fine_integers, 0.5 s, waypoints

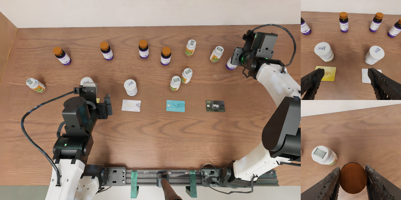R 506 -339 122, 67 -12 -73, -17 -99 0, 40. L 288 248 174, 81 0 -58, 0 -100 0, 69. Camera 63 39 788, 33 2 -94, 0 -100 -2
50617,-33936,12155,28550,-2435,11257,3982,28787,24834,17411,27913,-19,14353,6941

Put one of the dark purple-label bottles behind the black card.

43871,-30257,10112,28711,-1836,11420,0,28805,24840,17448,27935,-19,14322,6968
